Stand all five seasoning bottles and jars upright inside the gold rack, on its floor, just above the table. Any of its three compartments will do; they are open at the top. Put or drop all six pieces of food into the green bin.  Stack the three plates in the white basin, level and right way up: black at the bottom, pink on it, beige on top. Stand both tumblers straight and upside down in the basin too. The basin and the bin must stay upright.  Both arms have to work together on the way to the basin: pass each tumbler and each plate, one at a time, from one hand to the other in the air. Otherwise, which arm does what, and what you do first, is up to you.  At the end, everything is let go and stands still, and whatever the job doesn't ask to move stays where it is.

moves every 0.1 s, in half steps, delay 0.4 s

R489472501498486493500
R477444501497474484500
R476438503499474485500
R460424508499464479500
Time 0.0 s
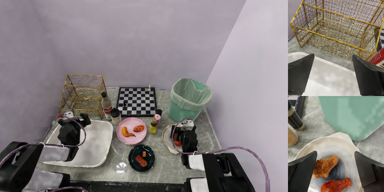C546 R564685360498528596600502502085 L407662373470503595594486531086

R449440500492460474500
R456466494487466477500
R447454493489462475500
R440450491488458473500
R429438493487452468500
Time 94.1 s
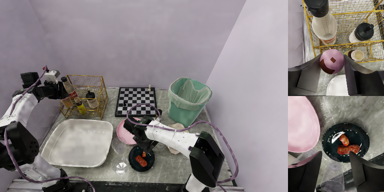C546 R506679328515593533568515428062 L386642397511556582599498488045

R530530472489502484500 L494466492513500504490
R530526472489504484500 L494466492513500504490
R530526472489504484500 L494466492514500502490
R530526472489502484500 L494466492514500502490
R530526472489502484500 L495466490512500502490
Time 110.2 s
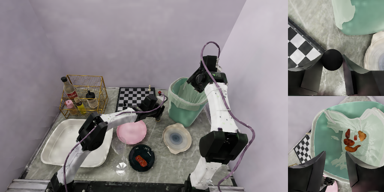C546 R577621396519559579573545449045 L541677388562552558568501427039

R454484441499474491500 L506424489505500497490
R457482439499476491500 L503416490506500496490
R448476426497472489500 L483400488506500496490
R446476421498468487500 L460390487506502496490
R445488412493464483500 L441378481503502497490
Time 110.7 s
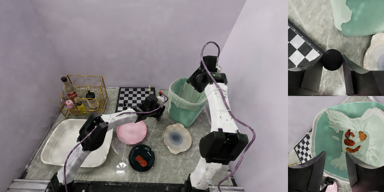C546 R576621394517558579575544451045 L542677387562552559568502427039

R442498407491462482506 L424364481508500494490
R441502409491462482506 L413362490511496493490
R441512409491464482505 L400376497513494494490
R455516431490472486500 L419404503510494495490
R459522434490474484500 L420418501509492497490
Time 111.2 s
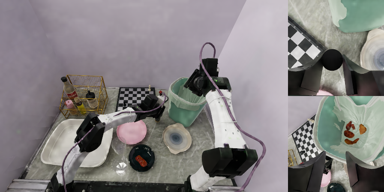C546 R567616381508558581585539465046 L539670383561554557567502426039

R462526437490474484500 L418422500511490497490
R456536429489472482500 L404422496511486499490
R466528436491476482500 L413416501513486498490
R464528438493476483505 L410404504515486494490
R463534439491476482505 L405404502515484494490
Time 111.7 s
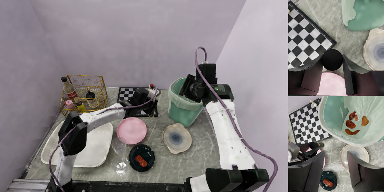C546 R557618368498561580593531479051 L526659383559552561571503429039

R457546433489474482500 L396414497512484496490
R468538445490480484500 L411424500511486497490
R469540446490480484500 L410428500511486497490
R469542448491480482500 L406432497509484499490
R459554440489476482500 L395438493507482498490
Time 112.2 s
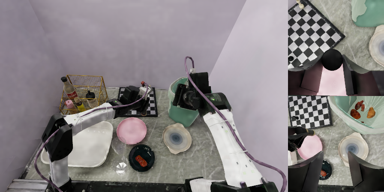C546 R547623357489565575597523494055 L512650383555550567576505435039

R470544450490480484500 L411440496507484498490
R474546451490480484505 L406438497507484498490
R472548451491480482505 L404440496507482498490
R462558443487476481500 L395448493504480499490
R471546455490480484500 L408454491504484499490
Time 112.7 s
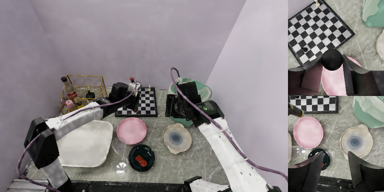C546 R537631346482570569598517509055 L497643384549548573581506442039

R476546458490482484500 L408452493503482499490
R475552456490482484500 L406456492503482499490
R463562446487476483500 L395458493501478498490
R474550458490482486500 L408464491501482498490
R475550462490484486500 L408462491501480496490
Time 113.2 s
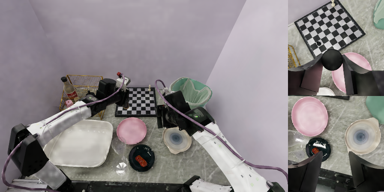C546 R530638339477575562597512521059 L484635385542546578586506450039

R475556462490484486500 L408466491499478496490
R462570454486478485500 L398470492497476495490
R471560465487484487500 L413474490499480497490
R470560471489484490500 L411474490499478497490
R463560471488482492500 L412476492497478495490
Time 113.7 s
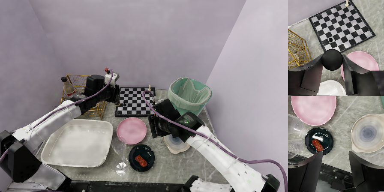C546 R522646330473580553593507536059 L469631387533546582591506460039

R454570462486478491500 L399476494497474495490
R462560469488482492500 L413474495497478495490
R464564469485480493500 L415476495499478496490
R464566469485478493500 L419474497500478494490
R456576462484474492500 L405474502502472494490
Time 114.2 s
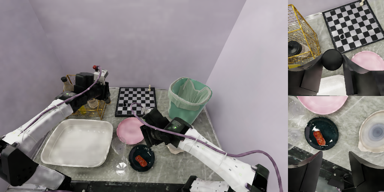C546 R515657322473586543588504548059 L452630390521548585596504473039

R465566465485478493500 L420470501504476495490
R471564472487478494500 L430480502504480495490
R478560478490480497500 L442488504504484495490
R480562479490480497500 L443496507504486495490
R482562477489480494500 L445502507504486495490
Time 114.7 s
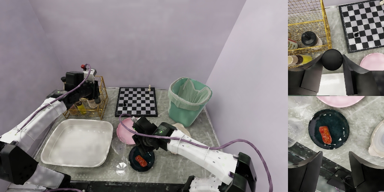C546 R508669316473591531581504558059 L435632393509552585599503488039

R485550480491482495500 L455506508503488497490
R490536486494486498500 L473506506503492497490
R496532488496490499500 L482510505
R501532490497492497500 L485514506
R504534489497494497500 L484518505
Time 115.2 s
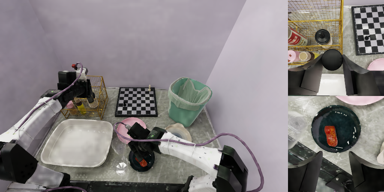C546 R505677313472593524576506565059 L425633394501552585600502497039

R504536489495494496500 L484516505
R506534489495494496500 L485512506
R504534489497496497500 L487514506
R506530489497496497500 L488510504
R506524489497496497500 L490506505
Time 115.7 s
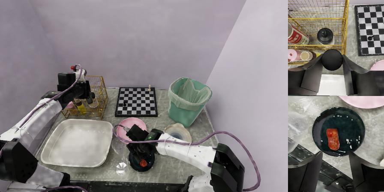C546 R504681313471593523575507566059 L424636395500552585600502499039

R506518489497496495500 L491500503
R506514489497496495500 L493498502
R508516490497496495500 L493498502
R508514490497496495500 L492498499
R508514490497496495500 L492498499
